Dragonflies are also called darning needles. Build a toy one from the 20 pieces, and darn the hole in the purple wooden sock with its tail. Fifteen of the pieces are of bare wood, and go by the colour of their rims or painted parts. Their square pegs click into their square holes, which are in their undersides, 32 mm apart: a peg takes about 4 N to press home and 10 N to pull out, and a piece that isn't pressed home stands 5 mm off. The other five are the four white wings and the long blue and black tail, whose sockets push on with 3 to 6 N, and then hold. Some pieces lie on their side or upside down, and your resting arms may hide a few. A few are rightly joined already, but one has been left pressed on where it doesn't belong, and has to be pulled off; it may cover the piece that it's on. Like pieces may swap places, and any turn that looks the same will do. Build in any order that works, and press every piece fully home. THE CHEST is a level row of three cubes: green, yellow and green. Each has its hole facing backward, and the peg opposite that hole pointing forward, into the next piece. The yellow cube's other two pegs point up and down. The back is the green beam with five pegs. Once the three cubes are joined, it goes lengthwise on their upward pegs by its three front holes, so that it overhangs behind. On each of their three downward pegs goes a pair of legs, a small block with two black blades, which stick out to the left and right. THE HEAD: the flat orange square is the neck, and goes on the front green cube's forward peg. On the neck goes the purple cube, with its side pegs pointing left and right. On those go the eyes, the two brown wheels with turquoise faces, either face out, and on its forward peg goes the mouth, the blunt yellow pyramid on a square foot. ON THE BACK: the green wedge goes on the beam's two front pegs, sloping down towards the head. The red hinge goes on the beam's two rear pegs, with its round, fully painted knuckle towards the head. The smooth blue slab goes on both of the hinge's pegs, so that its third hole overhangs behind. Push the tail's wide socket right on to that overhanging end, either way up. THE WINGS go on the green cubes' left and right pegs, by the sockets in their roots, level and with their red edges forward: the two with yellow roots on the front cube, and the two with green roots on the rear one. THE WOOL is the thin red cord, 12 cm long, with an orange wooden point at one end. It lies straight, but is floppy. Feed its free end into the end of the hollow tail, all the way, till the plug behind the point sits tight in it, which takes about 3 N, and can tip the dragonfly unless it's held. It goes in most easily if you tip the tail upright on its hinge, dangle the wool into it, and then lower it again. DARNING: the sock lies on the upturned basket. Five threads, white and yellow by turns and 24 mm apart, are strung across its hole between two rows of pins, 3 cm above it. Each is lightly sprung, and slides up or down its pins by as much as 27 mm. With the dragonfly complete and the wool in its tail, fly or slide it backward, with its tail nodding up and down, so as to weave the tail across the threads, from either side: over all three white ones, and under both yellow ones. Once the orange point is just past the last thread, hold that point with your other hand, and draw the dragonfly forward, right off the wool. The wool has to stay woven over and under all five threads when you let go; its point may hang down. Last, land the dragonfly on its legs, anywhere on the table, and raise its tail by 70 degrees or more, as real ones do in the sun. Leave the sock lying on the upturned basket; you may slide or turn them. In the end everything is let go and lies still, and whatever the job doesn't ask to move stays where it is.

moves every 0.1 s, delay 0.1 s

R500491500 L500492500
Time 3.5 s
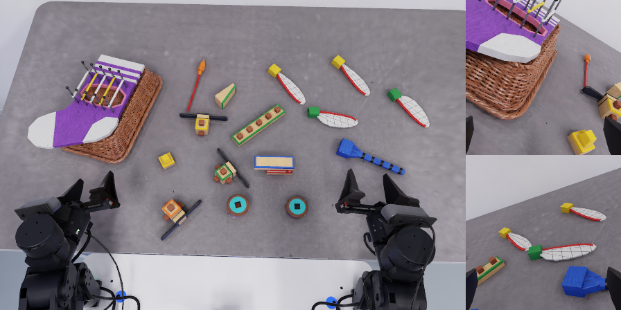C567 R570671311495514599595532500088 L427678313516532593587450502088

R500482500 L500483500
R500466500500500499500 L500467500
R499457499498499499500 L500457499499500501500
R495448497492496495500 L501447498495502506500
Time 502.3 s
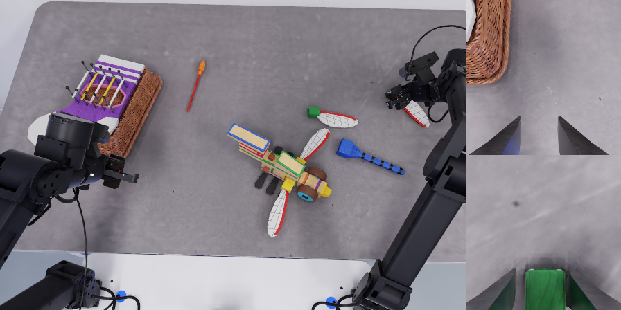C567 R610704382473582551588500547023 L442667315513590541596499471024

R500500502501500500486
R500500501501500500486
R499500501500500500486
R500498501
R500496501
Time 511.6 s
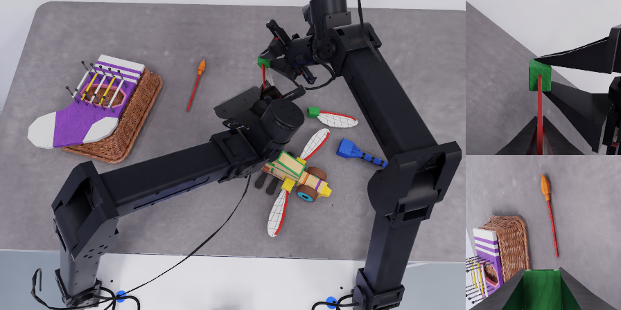C567 R517657374438568538563573472023 L520655358511533594577438512003

hold
hold
hold
hold
R499500500500500500515
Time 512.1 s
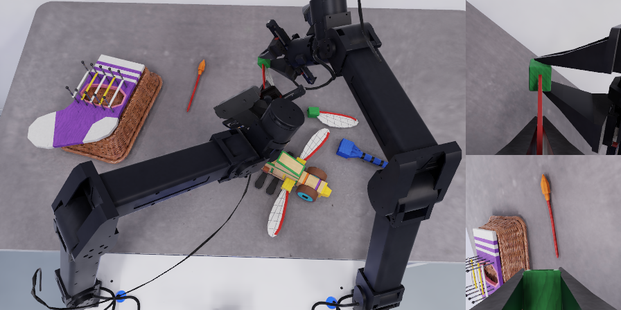C567 R517657374438568538563573472025 L520655358511533594577438513002

R499500500500500500515
R499500500500500500511
hold
hold
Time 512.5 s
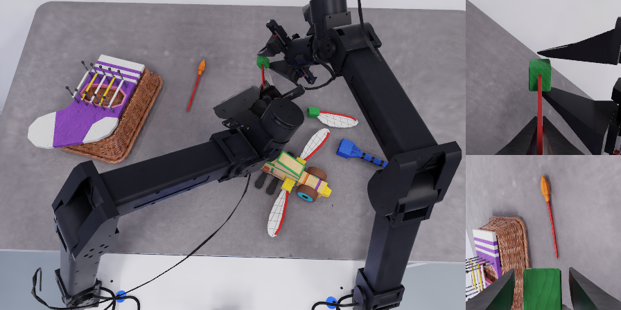C567 R517657374438568539563573472037 L519655358511533594577438513003

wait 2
R503496498
R507493496
R511489494
R514487492
R512489492
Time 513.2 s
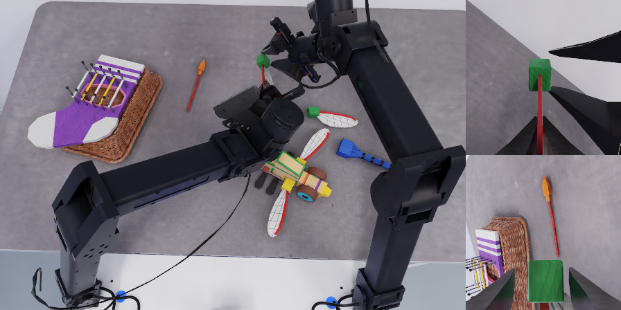C567 R521652373438568540563573472037 L519655358511533594577437513003

R510491492
R505496494 L495497492500504502498
R503499497 L489493485499508503498
R501501498499499501520 L482484474499515505498
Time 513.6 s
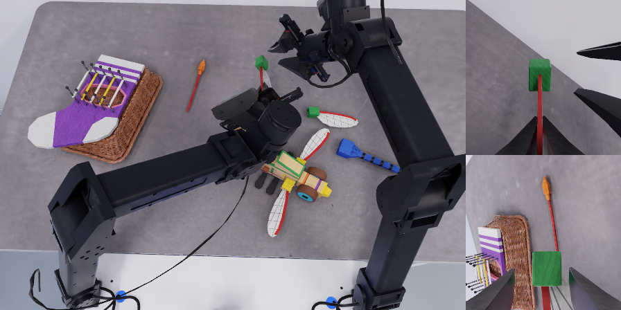C567 R522650371438568539563573472042 L516654354515534593580441509003

R501501498499499501520 L476478466498521506498
R501504494500496499510 L471475459498526509498
R502506490501493496500 L468474454497529511498
R503510483503487493500 L470480451497531512498
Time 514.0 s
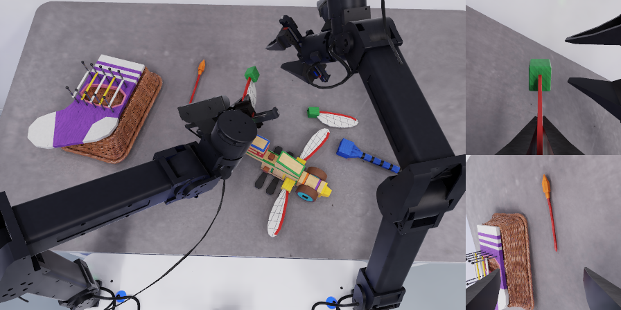C567 R523651370438569538565572475057 L505645340537538585584448487003

R504513477505483490500 L473486449498532512498
R505516472507478488500 L479495448500532511498
R506518469508475486500 L483498448501533510498
R506519467508474485500 L489501449503533508498
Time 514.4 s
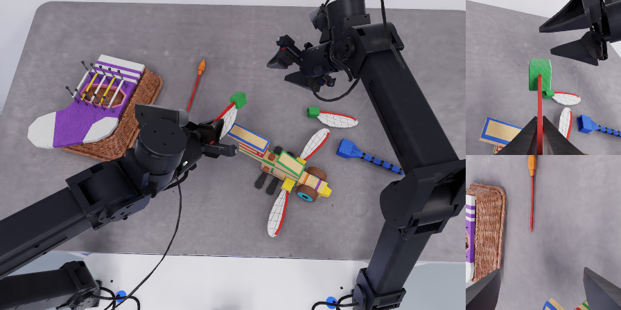C567 R524656361440575529578563498057 L495640321561545565579458455003

R507519467509473484500 L492502449505534506498
R507519467509473484500 L496504456505530504498
R507519467509473485500 L499503461504527503498
R507519467508473485500 L500503470503521502498
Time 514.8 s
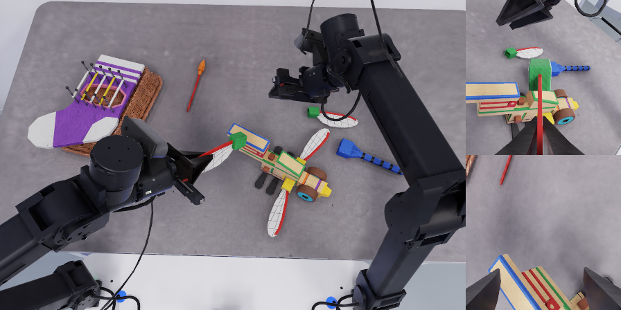C567 R527664347449584518583542536057 L492642304579546540557467425003

R507519468509474485500 L500502475503517501498
R507519467509474484500 L500500483502512500498
R506518468509474485500 L500499488501509500498
R506519470509474485500 L500498492500505499498
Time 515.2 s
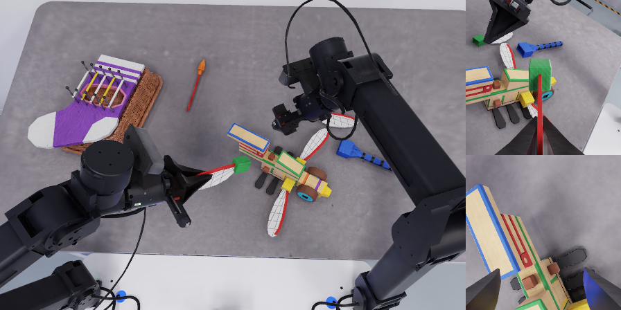C567 R528670336461591514575523562057 L492643299583547530548469418003

R507520471509474485500 L500497495
R507520474508476487500 L500496497
R506519478507479489500 L500497497
R504520484505485492500 L500497497
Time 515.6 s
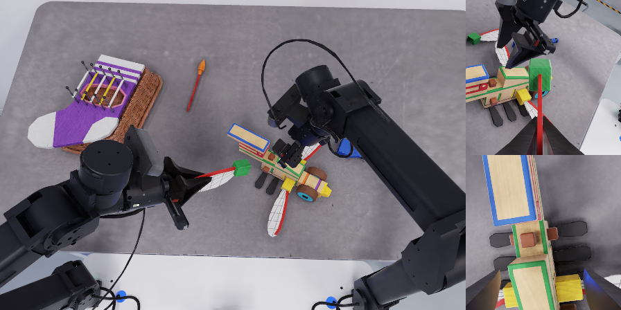C567 R531678326473595513555504583057 L492643298583547529547469417003

R503521489503490495500 L500497497
R502517494501495498500 L500497497
R500512498 L500497497
R499506499 L500498498
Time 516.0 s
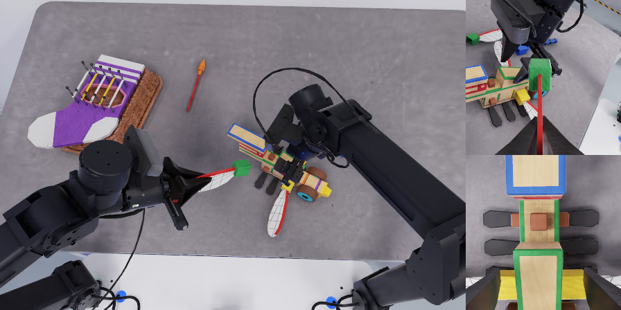C567 R532684324477596514548499588057 L492642298584546529546469417003

R499503498
R500503496
R500503496
R500502497
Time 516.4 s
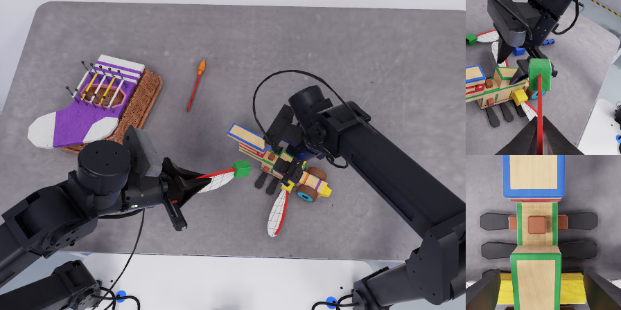C567 R532685324477596515548498588057 L492642298584546528545469417003

R500501497
R500502497
R500501497
R500501497
R500502497
R500502497
R500501497
R500501497
R500502497
R500502497
R500501497
R500501497
R500502497
R500502497
R500501497
R500501497
R500502497
R500502497
R500501497
R500501497
R499506497
R498511498
R497515498
R497515499499500499500
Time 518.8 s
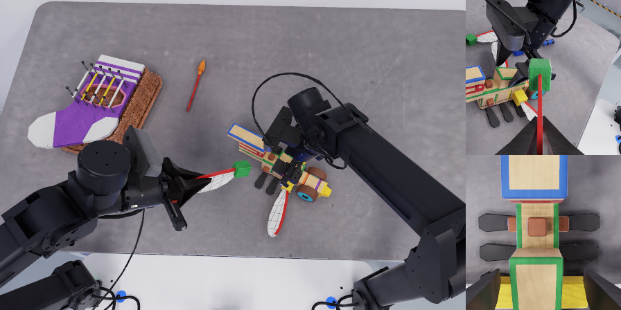C567 R531687324477596515548498588057 L492642298584546528545468417003

R498513499
R498511499
R499508498
R498508498
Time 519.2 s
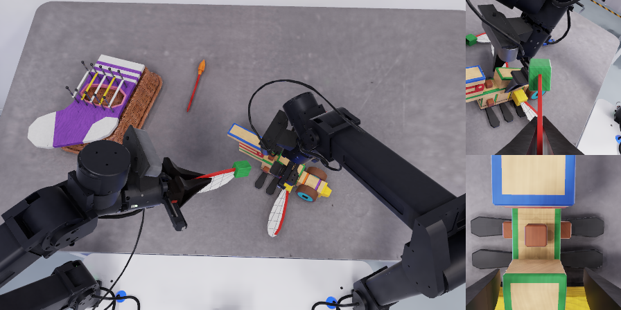C567 R530691325478596515547497588057 L492642298584546528545468417003

R499509498
R499511497
R499509497
R499506497
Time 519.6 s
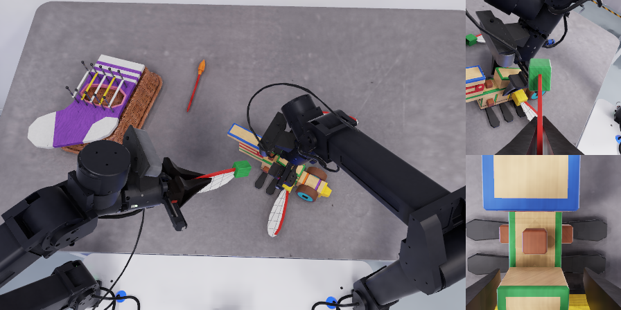C567 R530694325478596515547497588057 L492642298584546528545468417003

R499503497
R500503497
R500503496
R500503497
R500502497
R500502496
R500502496
R500502496
R500502496
R500502496
R500502497
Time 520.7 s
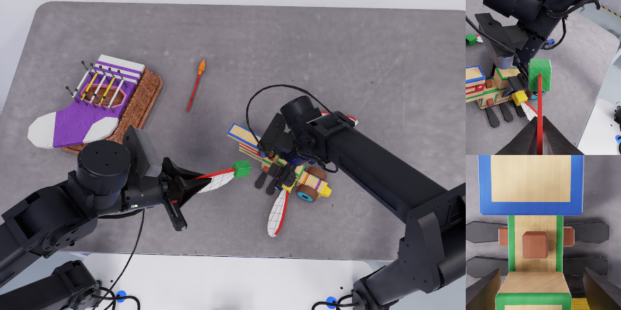C567 R530694325478596515547497588057 L492642298584546528545468417003

R500501498
R500501498
R500501498
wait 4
R499503499
R499506500
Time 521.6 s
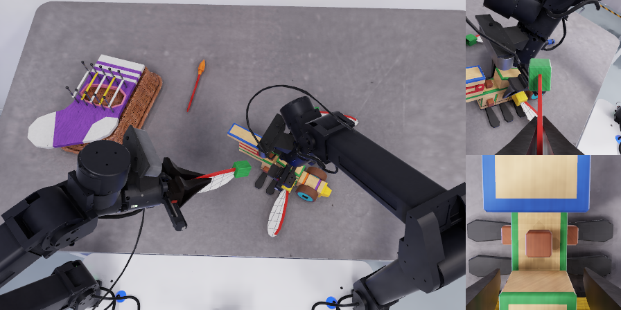C567 R530695324478597514547499588057 L492642298584546528545468417003

R498509501
R497509503
R497505503
R497501502
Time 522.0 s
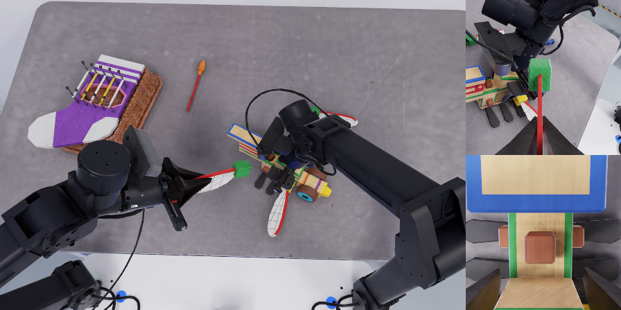C567 R530698325478597513548499588057 L492642298584546528545468417003

R498500501502500500460
R498500501501500500460
R499499502501501500473
R499498502501500500485
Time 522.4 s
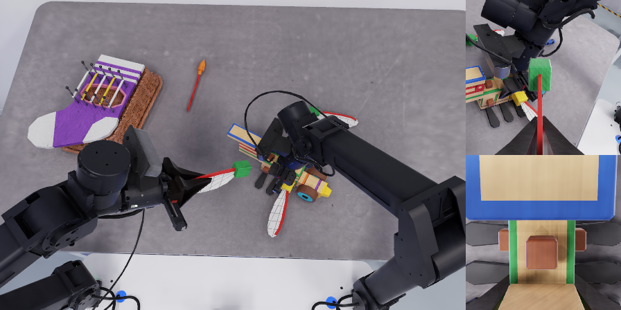C567 R529698324478597513548499588031 L492642298584546528545468417003

R499498502501500500485
R499498502501500500485
R499496502
R499494502
R499488502
R499481503
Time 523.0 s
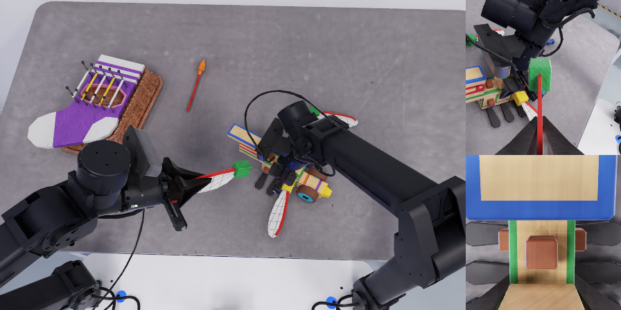C567 R530697324479597512548500588031 L492642298584546528545468417003

R498475504
R498472504
R499481503
R499490502
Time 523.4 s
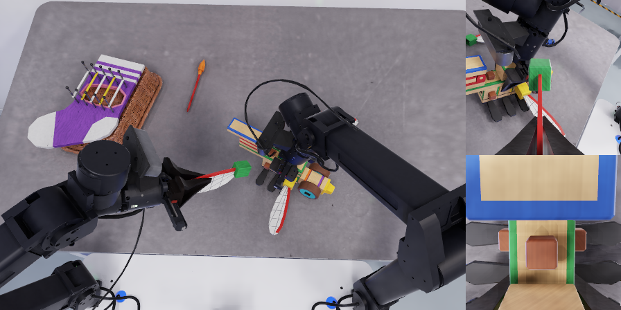C567 R529690324478597512548499588031 L492642298584546528545468417003

R499495502
R498495503
R498495504
R499495504
R499495504
R499495504
R499495504
R499495503
R499496503
R499496503
R499496503
R499496503
R499496503
R499496503
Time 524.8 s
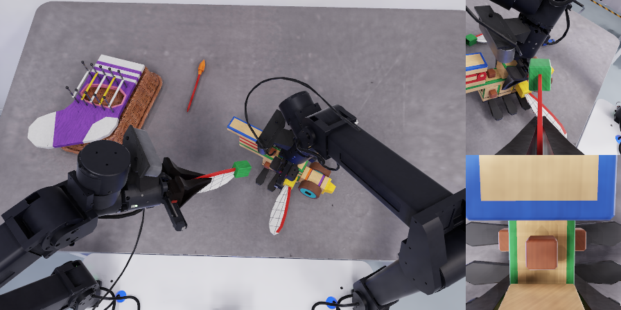C567 R529690324478597513548499588031 L492642298584546528545468417003

R499498502
hold
hold
hold
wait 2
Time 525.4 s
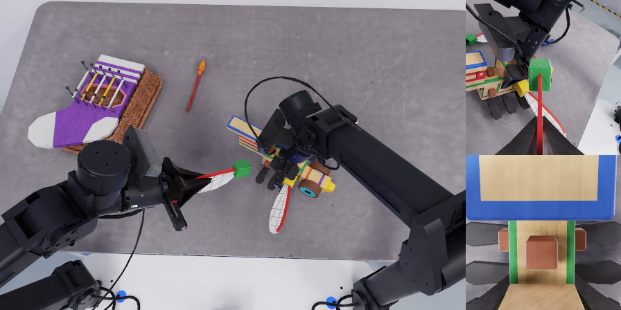C567 R529689325478597514548498588031 L492642298584546528545468417003

hold
hold
R501497499501496499490 L495501504497500498498
R502495498501492498490 L490502509494500496498
R504490495502484496490 L482503516488500492498
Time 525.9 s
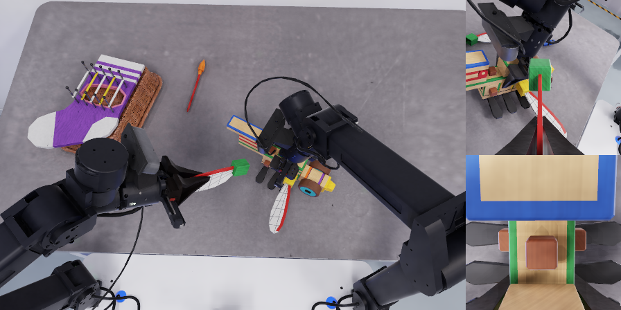C567 R529689325478597514545497589031 L490642300585545528545465418003

R505487492503478495490 L477504520484501488498
R505483491504472493490 L472506525480502485498
R505482490505469492490 L469505527478503483498
R503482492506467492490 L485507525480503485498
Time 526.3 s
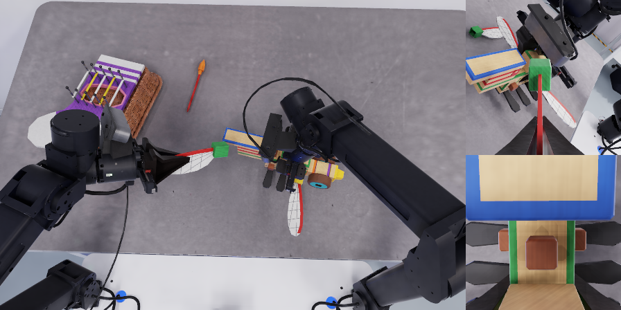C567 R531683322481597513515489598031 L478645312591536520539438432003

R502482493506466492490 L502508521484503487498
R499481496507467492490 L517506513492503492498
R497481497508467492490 L523505508497501496498
R494481499509467492490 L520502504
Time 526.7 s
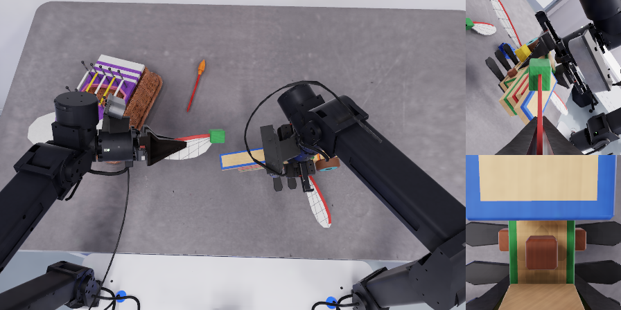C567 R530675321484597516474480594031 L482648318595528512529425440003

R492481501510468492490 L513503505
R490481503511468492490 L506502503
R488481505512468493490 L502502501
R487481506512468493490
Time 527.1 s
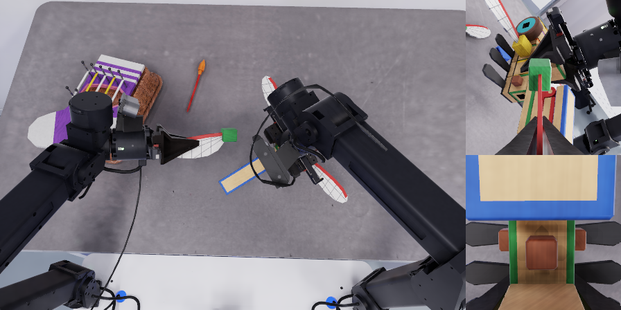C567 R526668323484596524437472573031 L485648319595527513529425440003

R486480507512469493490
R486480508513469493490
R486481508513469493490
R485481509513468493490
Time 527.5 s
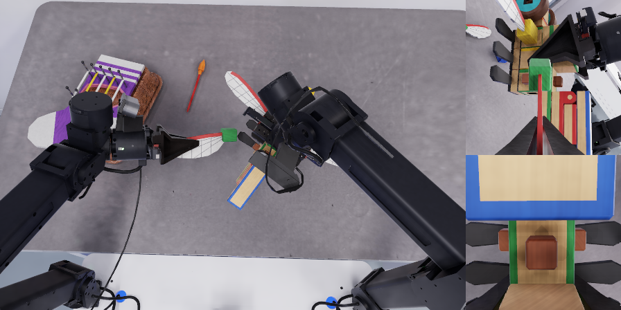C567 R521660326481593532413469538031 L485649319595528513530425441003

R484480510513468494490
R485484509512472494490
R486487507510475495490
R489489505508480496490
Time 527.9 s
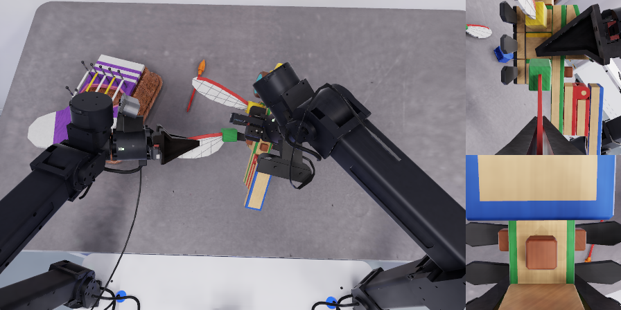C567 R515653329475589537404472501031 L485649319595528513530425441003

R491491505507484497490
R493494504504489498490
R494497503503492499490
R496499502501496499490
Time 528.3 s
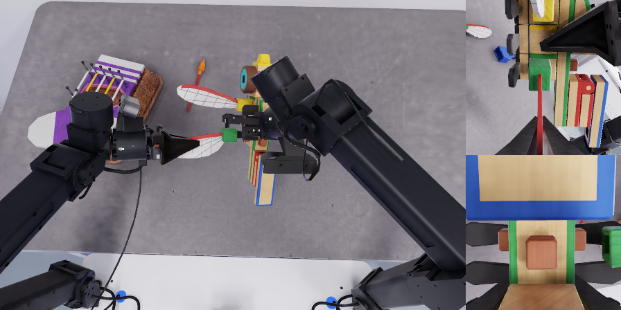C567 R513650330471588539404475485031 L485649319595528513530425441003

R498500501
hold
hold
hold
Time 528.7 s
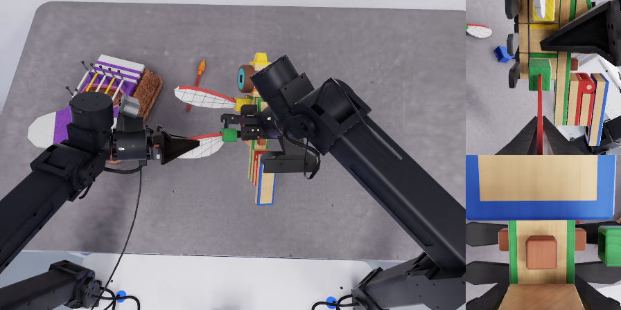C567 R513650330471588539404476484031 L485649319595528513530425441003

L501501500
L503501499501501500498
L505502499502502499498
L506501499502503499498
L505500499
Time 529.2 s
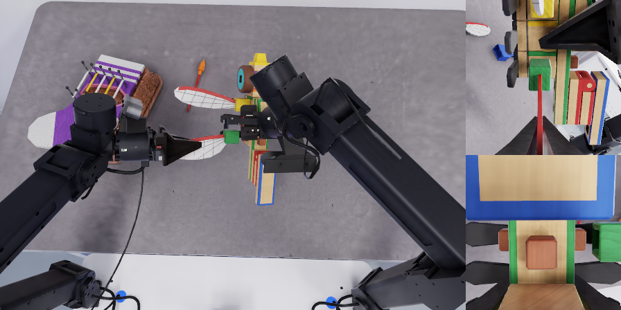C567 R513650330471588538404476484031 L487650318595528511529425440003

L503498499
L501497500
L500497500
L500497500
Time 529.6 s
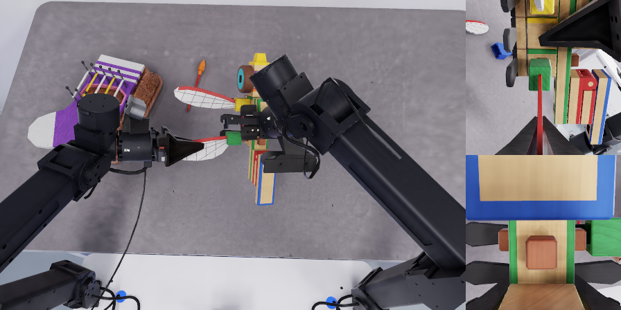C567 R513650330471588538404476484031 L487650318596528511528425440003

L500497500
L500497500
L500497500
L500498500
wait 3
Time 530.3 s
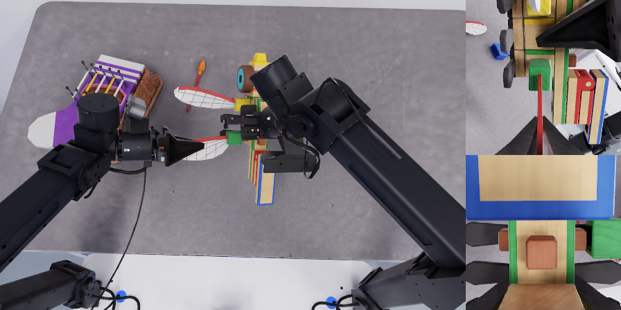C567 R513650330471588538404476484031 L488650318596527510528426439003

L500499499501499498498
L500499498502497497498
L500499499501497498498
hold
L502501501
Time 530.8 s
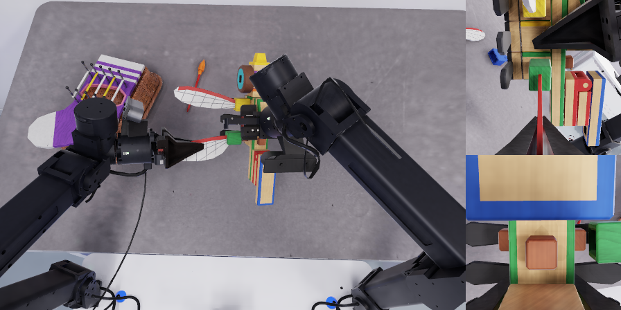C567 R513650330471588538404476484031 L487649318596524513527426438003

L503502501
L503502501
L503503501
L503503501
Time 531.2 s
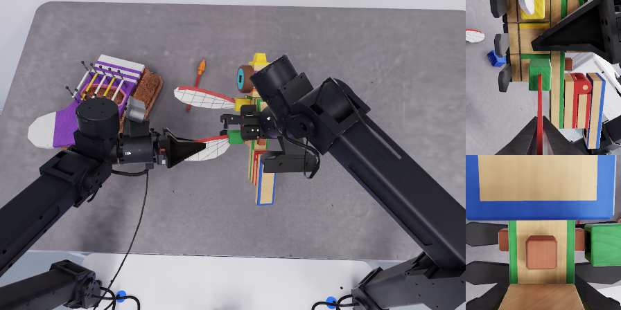C567 R513650330471588538404476484031 L488649318596524513527427438003

L503503501
L502503501
R498499500 L501502501
R498499500 L501502501
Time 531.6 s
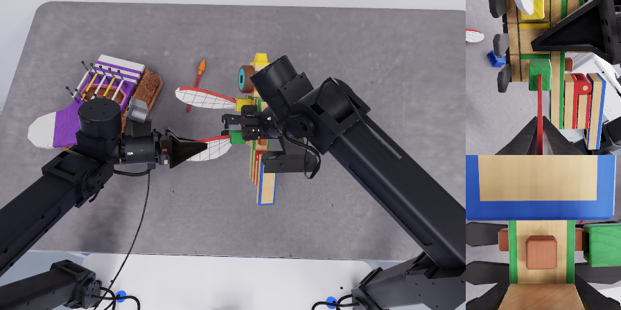C567 R513651330472588539404477484031 L489650318596524513527427438003

R498499500 L501502500
R498499500 L501502500
R498499500 L501502501
R498499500 L501502500
R498499500 L501502500
R498499500 L501502500
R498499500 L501502500
R498499499 L500502500
R498499499 L501502500
R498499499 L501502500
R498499499 L500502500
R498499499 L500502500
R498499499 L500502500
R498500499 L500502500
R498500499 L500502500
R498499499 L500502500
R498499499 L500502500
R498500499 L500502500
R498500499 L501502500
R498499499
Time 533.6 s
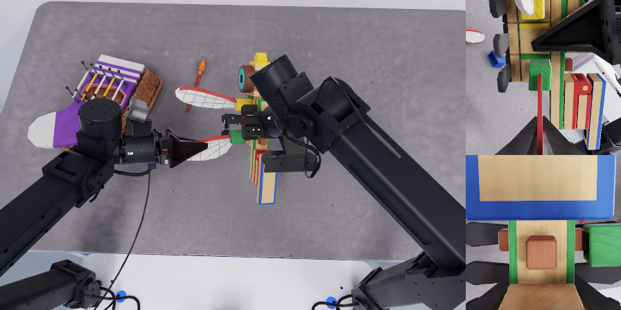C567 R513651331473588538404477484031 L489650318596524513527426438003

R498499500
R498499500 L500503500
R497499500 L500505500
R497499499 L499506501
R497498499 L499507501
R497497500 L499506501
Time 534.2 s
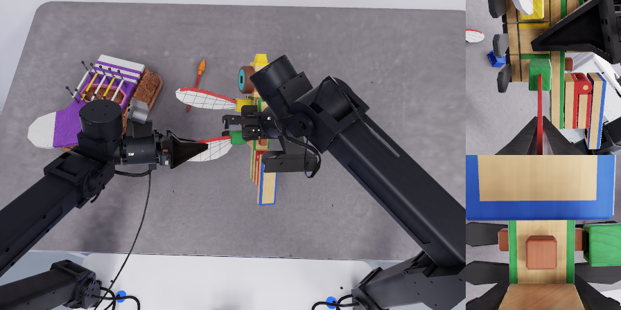C567 R513651330473589538404478484031 L489650318596523513526427437003

R497497500 L499505501
R497497500 L499504501
R497497500 L499503501
R497497500 L499503501
R497497500 L499503501
R497497500 L499503501
R497497500 L499503501
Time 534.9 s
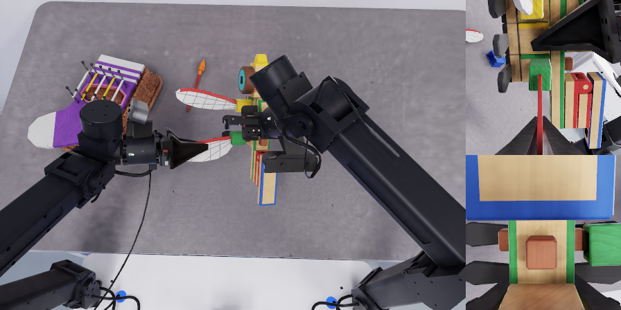C567 R514651330473589538404478484031 L489650318596523512526426437003

R497497501 L499503501
R497498501 L499503501
R498498500 L499503500
R498498500 L499503500
R498498500 L500505501
R498498500 L500506501
R498498500 L499508502
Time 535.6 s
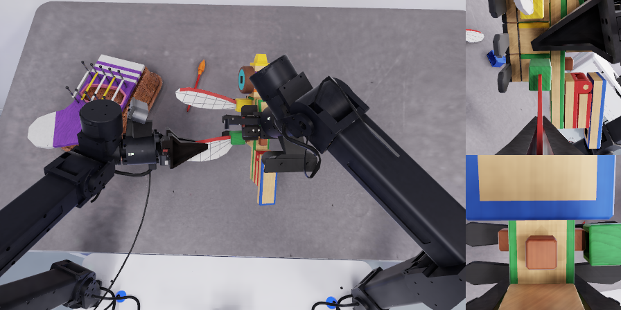C567 R513651331473589538404478484031 L489651318596523513526427437003

R498497501 L498509502
R498497501 L498508502
L499504501
L500503501
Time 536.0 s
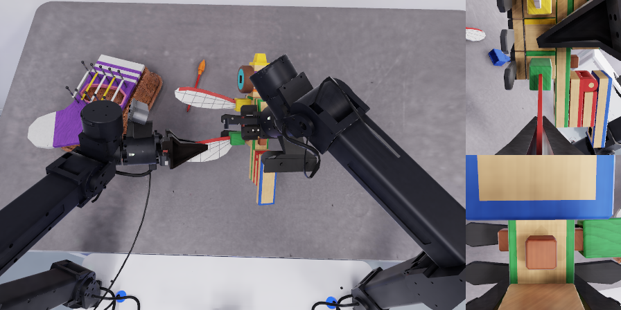C567 R513651331472588538404477483031 L489652318596523513526426437003

L500502500
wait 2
L500502500
L500503500
L500503500
L500503500
L500503500
L500503500
R498500500500499501490 L503501500
R496499499500499502490 L505500500498499502498
R493498499500498503490 L507499499498499502498
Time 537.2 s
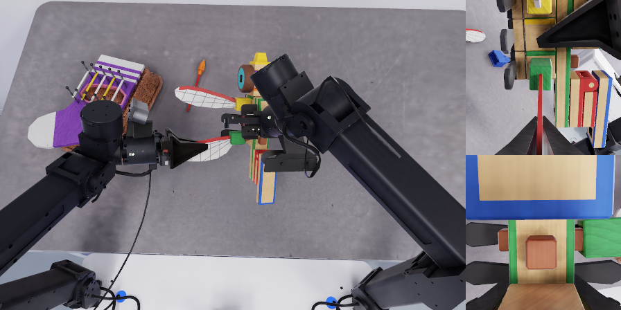C567 R513650331472588539404477484031 L489651318596524513527427438003

R492498498500498504490 L506499498
R488496497500497505490 L504500497
R484495496500496507490 L504501497
R483495495500496507490 L504501496498502500498
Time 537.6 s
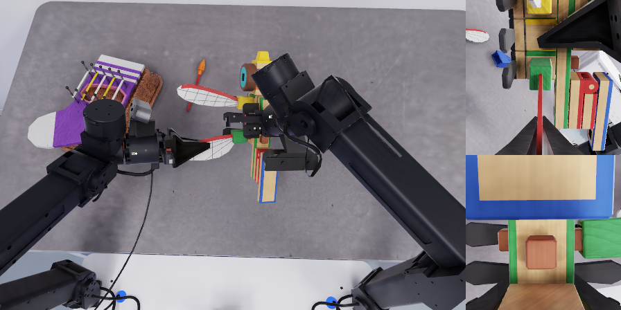C567 R514650331473588539404477485031 L490651319596525514529427438003

R481494495500495509490 L504502496
R483494495499496508490 L503502496
R482493495499495509490 L503502496
R480492494499495510490 L504503495
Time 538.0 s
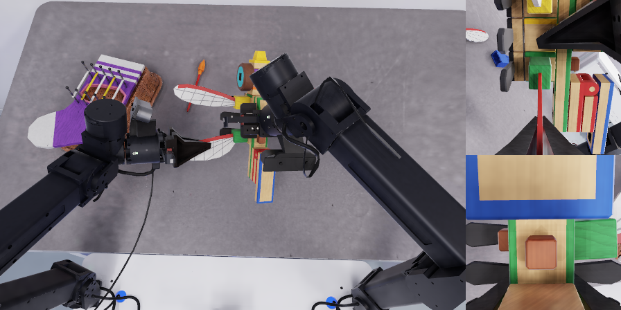C567 R512650331471587540404476483031 L491651319596525514529426439003

R477491494499494511490 L504503495498502501498
R476490493499494511490 L504503495498503501498
R473489492499493513490 L504504494498503501498
R471488492499493514490 L505504493498503500498
